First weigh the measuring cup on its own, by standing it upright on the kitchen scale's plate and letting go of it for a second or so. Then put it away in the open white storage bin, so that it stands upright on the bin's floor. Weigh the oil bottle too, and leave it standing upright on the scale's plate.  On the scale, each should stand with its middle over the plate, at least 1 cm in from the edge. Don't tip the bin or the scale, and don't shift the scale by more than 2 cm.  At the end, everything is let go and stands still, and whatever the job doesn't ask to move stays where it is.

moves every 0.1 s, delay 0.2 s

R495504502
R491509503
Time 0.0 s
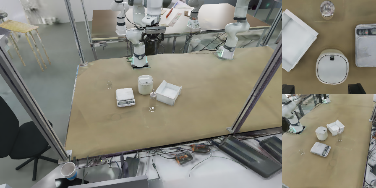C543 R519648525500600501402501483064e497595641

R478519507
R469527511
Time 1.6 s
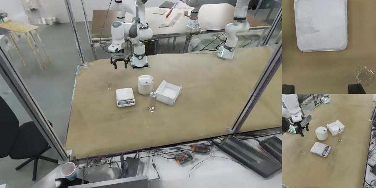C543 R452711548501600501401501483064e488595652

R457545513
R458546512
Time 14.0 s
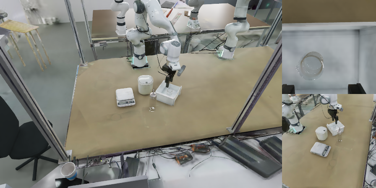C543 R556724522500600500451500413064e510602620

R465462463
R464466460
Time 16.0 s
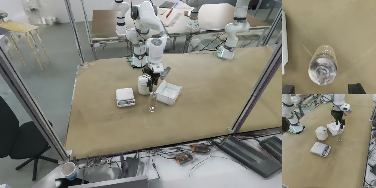C543 R523708488500600501452501413064e505611604

R503524499
R503530499
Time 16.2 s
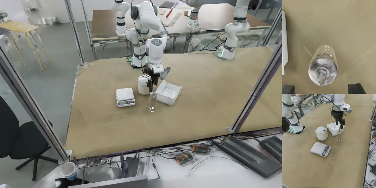C543 R523710488500600501452501412064e505611604

R502532499
R502531499
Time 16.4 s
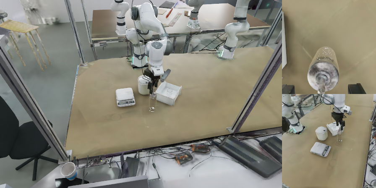C543 R524716488500600501452501412064e506613602

R501523500
R500517500
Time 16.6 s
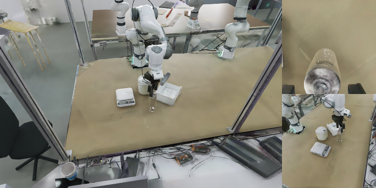C543 R524723487500600501452501412064e506614601

R500506499500501499460
R501501499500501499460
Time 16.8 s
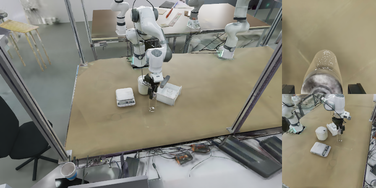C543 R524727488500600501452500412064e506615600

R500499499500500500460
R501500500500500500460
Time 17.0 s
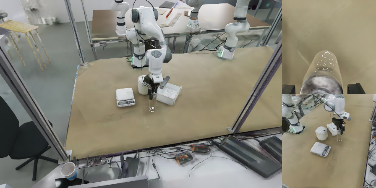C543 R524727487501600501451501413056e506615599

R500501501500500500460
R500501501500500500460
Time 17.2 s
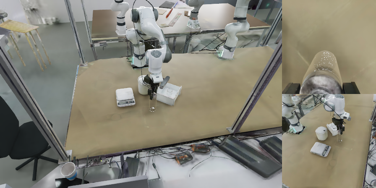C543 R524727487501600500451501413052e506615599

R500494501500500500460
R499487501
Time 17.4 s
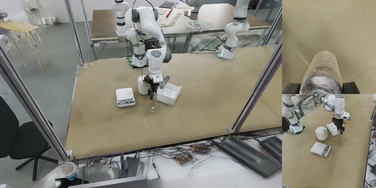C543 R524727487501600500451501413052e506615599

R487475508
R475466515
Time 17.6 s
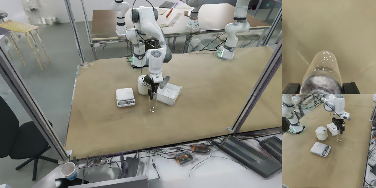C543 R524724488501600500451501413052e506614601

R458468526
R450473532
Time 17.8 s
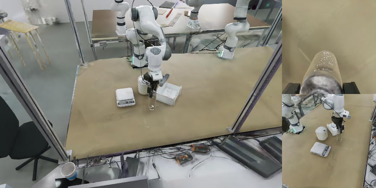C543 R519719490501600500451501413052e504611604

R446480535
R447482534
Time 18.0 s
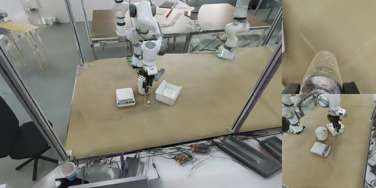C543 R509713496501600501451501413052e501606611

R447486533
R446488533
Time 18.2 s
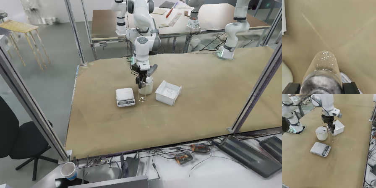C543 R497709503501600501451501413052e497602618

R445494533
R447499534
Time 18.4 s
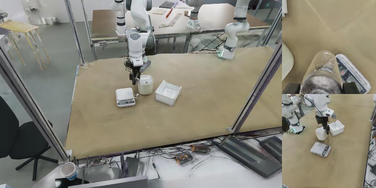C543 R486707510501600501451501413052e494599625

R459514527
R470524518
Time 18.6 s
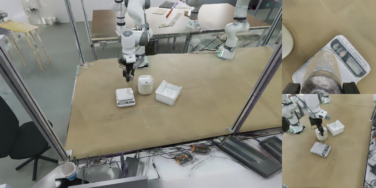C543 R472707519501600501451501413052e492597631

R487525507
R495518501
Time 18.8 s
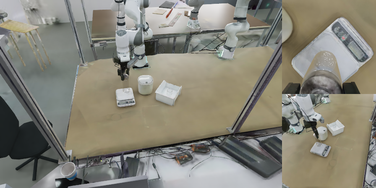C543 R467712522501600501451501413052e491597631

R500508498
R501504498
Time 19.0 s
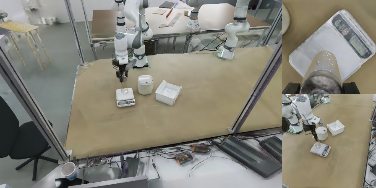C543 R466716523500600501451501413052e491598630

R500501499
R500500499
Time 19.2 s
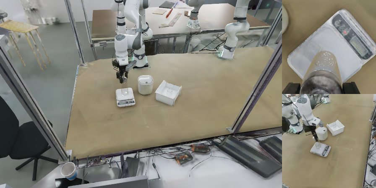C543 R466717523501600501451501413052e491598630

hold
hold
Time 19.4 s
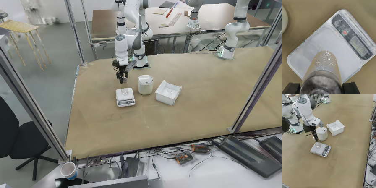C543 R466717523501600501451501413052e491598629

R500500499500500500514
R500499499500500500513
R500499499500500500513
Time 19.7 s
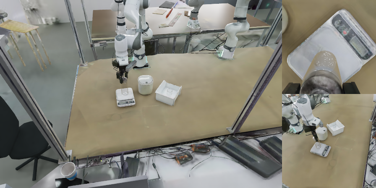C543 R466717523501600501451501413052e491598629

R500499499500500500509
R500493500
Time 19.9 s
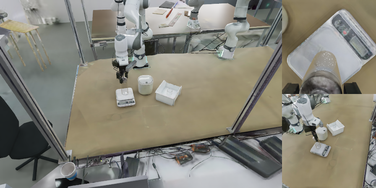C543 R466717522500600500451501413061e491598629

R500486500
R500468501
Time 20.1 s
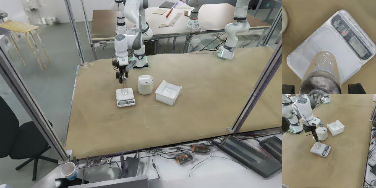C543 R466717522501600500451501413064e491598630

R500455502
R500447502
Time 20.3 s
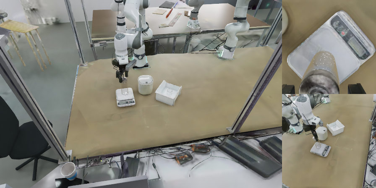C543 R466711522501600500451501413064e491597632

R500449502
R499465502
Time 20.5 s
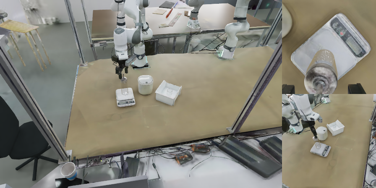C543 R466697522501600500451500413064e491596636

R499478502
R499493501
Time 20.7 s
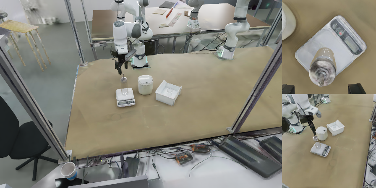C543 R466690522501600500451501413064e491596638

R499498501
hold
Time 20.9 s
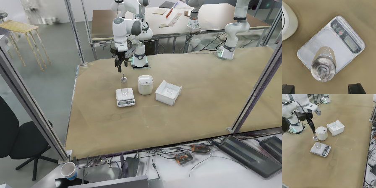C543 R466689522501600500451501413064e491596638

hold
hold
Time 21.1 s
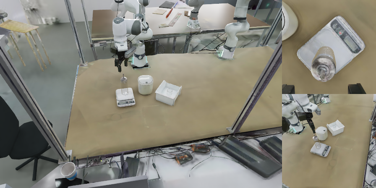C543 R466689522501600500451501413064e491596638

hold
hold
hold
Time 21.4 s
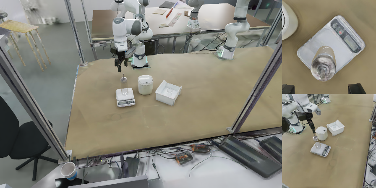C543 R466690522501600500451501413064e491596638

hold
hold
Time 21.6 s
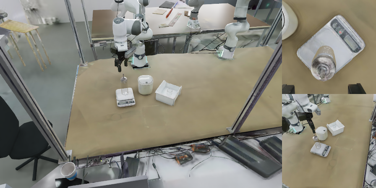C543 R466689522501600501451501413064e491596638

hold
hold
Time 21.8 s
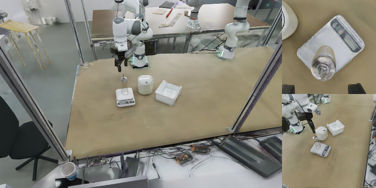C543 R466689522501600501451501413064e491596638

hold
hold
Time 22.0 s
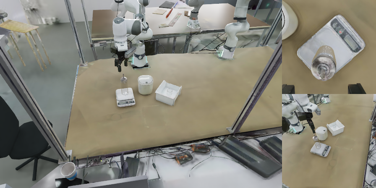C543 R466689522501600501451501413064e491596638

hold
hold
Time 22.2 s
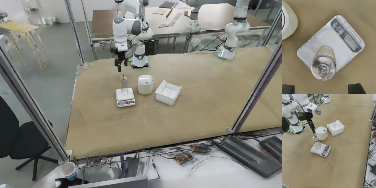C543 R466689522501600501451501413064e491596638

hold
hold
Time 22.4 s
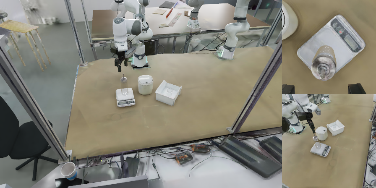C543 R466689522501600501451501413064e491596638

done
